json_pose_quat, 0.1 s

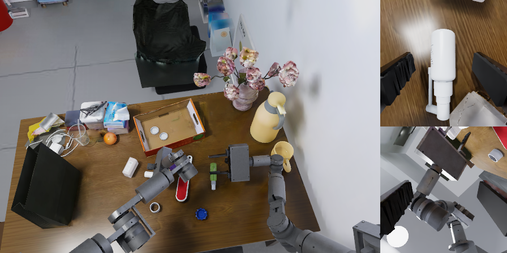R 503 -104 158, 0 100 0, -77 0 -64, 70. L 531 182 36, 10 46 -88, 98 -21 0, 62. Camera 18 10 1381, 49 -2 -87, -8 -100 -2
{"right": {"position": [0.503, -0.104, 0.158], "rotation": [0.641, -0.641, 0.300, 0.297], "gripper": 0.070}, "left": {"position": [0.531, 0.182, 0.036], "rotation": [0.150, -0.755, -0.610, -0.188], "gripper": 0.062}}

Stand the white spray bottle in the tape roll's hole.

{"left": {"position": [0.531, 0.186, 0.026]}}
